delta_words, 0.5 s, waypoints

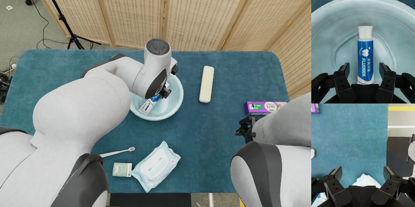R 260 567 76, 0 100 -3, -3 -3 -100, 80. L 14 782 357, 0 100 1, 78 1 -63, 58. Camera 856, 1 93 36, 100 -1 0

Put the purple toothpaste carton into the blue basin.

R right 54 down 30 away 45 tipnear 1 open 1 L left 42 up 78 near 2 tipnear 4 cw 6 tipright 1 open 27
